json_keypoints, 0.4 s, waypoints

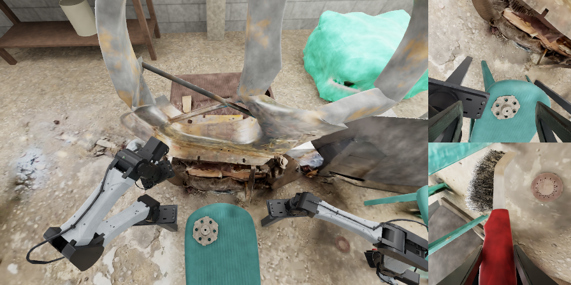R -202 -782 281, 26 -55 -79, 0 82 -57, 31. L 111 238 676, 18 -11 -98, 36 -91 17, 74. Camera -160 48 1379, 52 -3 -86, -5 -100 0
{"right": {"points": [-233.8, -715.8, 375.7, -202.5, -803.1, 295.4, -202.3, -761.4, 266.2]}, "left": {"points": [89.4, 251.9, 793.7, 127.9, 195.5, 684.5, 93.7, 281.3, 668.3]}}

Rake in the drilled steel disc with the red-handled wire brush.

{"right": {"points": [-247.9, -714.7, 344.8, -209.2, -793.9, 262.8, -206.2, -777.9, 251.2]}, "left": {"points": [97.9, 269.7, 797.4, 143.6, 218.1, 688.5, 102.0, 300.7, 672.4]}}
